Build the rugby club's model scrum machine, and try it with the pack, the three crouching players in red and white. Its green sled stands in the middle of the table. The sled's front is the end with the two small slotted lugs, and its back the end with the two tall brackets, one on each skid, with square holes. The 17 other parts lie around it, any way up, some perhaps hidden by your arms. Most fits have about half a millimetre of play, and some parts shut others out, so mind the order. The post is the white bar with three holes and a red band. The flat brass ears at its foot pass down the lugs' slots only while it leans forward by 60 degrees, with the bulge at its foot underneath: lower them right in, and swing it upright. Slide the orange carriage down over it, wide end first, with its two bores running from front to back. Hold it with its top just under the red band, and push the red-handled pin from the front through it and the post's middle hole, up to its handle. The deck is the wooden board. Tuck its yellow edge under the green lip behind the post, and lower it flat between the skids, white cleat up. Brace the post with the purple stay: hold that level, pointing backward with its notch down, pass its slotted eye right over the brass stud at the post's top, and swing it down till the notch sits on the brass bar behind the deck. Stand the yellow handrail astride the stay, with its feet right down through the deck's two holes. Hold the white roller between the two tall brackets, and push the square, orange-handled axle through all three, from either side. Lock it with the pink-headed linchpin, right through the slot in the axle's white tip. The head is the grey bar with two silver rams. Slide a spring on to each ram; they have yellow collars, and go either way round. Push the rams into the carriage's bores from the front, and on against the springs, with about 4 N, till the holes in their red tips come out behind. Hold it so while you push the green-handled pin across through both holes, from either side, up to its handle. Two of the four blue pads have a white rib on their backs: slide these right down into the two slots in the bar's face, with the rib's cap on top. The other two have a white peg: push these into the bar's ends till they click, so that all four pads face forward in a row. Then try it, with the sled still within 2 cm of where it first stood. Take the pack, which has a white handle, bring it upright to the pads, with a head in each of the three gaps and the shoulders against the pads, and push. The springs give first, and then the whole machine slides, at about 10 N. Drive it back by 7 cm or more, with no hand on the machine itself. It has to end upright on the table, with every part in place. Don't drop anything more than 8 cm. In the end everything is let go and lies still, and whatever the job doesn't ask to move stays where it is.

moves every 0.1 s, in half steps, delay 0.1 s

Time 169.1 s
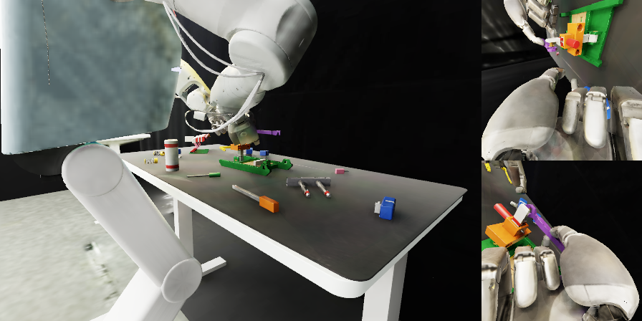C511 R511519476524506597502400506009e510473357 L494520505547547425537566565023e404426511

hold
hold
hold
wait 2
R498500498
R496500497
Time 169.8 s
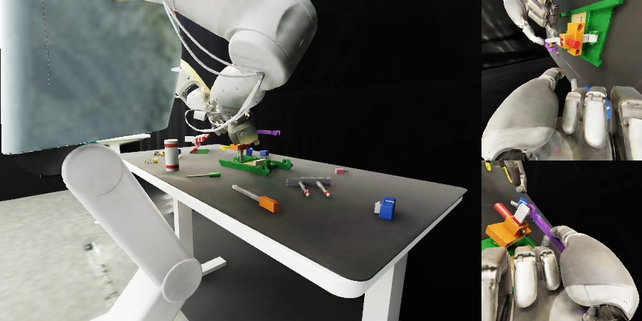C511 R511519475524507597502400506009e510473357 L494520505547547425537566565023e404426511

R496500497
R495500495
R495500495
R495500495
R495500495
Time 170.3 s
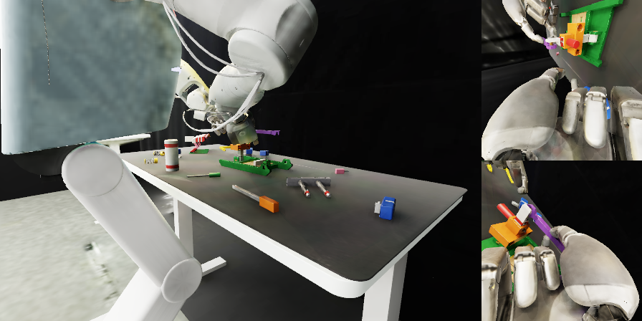C511 R510518474524507597502400506009e510473356 L494520505547547425537566565023e404426511

R495502495
R495502495
R496500497
hold
hold
